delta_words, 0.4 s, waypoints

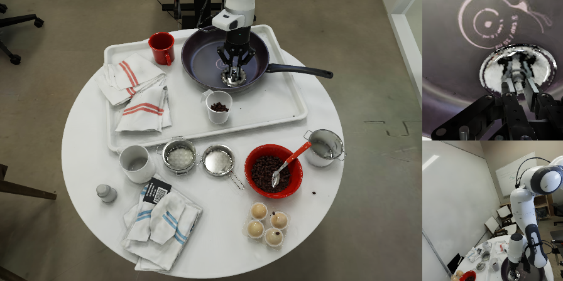R 86 729 648, -2 94 -33, 100 1 -5, 16. Camera 769, 1 89 46, 100 -1 0

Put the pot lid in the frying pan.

R left 7 down 3 away 2 tipnear 1 cw 2 close 15
